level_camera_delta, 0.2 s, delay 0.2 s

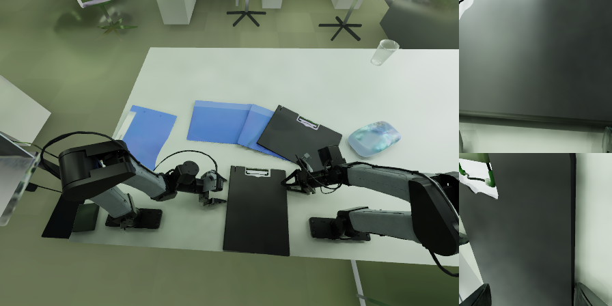R 212 697 221, -81 59 -1, 58 80 -14, 49. L -38 711 207, 86 51 0, 0 0 -100, 82. Camera 727, -2 89 47, 100 2 0

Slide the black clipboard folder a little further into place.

R504506525512503496501 L500504518500506501501
